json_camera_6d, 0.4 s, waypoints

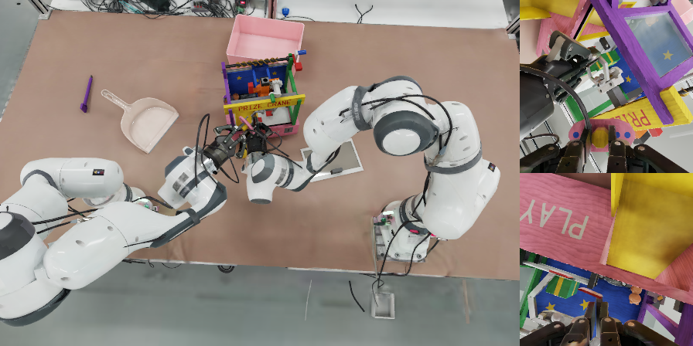R -21 -206 1088, -7 -86 51, -94 23 27, 7. L -58 -152 953, 62 -67 41, -62 -74 -26, 18. Camera 1090, 1 -32 -95
{"right": {"position": [-0.021, -0.206, 1.088], "rotation": [0.348, 0.456, 0.819, -0.935, 0.231, 0.269], "gripper": 0.007}, "left": {"position": [-0.058, -0.152, 0.953], "rotation": [-0.480, 0.095, 0.872, -0.624, -0.736, -0.264], "gripper": 0.018}}

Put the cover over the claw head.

{"right": {"position": [-0.020, -0.207, 1.094], "rotation": [0.354, 0.474, 0.806, -0.933, 0.239, 0.269], "gripper": 0.000}, "left": {"position": [-0.058, -0.152, 0.953], "rotation": [-0.480, 0.097, 0.872, -0.624, -0.736, -0.262], "gripper": 0.000}}
